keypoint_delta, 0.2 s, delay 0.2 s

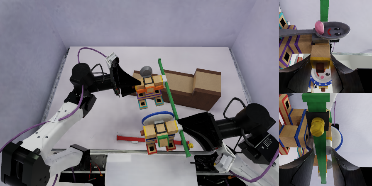R 118 492 172, -98 1 -19, 0 -100 -2, 30. L -16 498 328, 98 -4 18, -4 -100 1, 31. Camera 836, -2 86 51, 100 2 0

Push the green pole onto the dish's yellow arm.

R500499500500536501500463498 L500499499501532500499470500
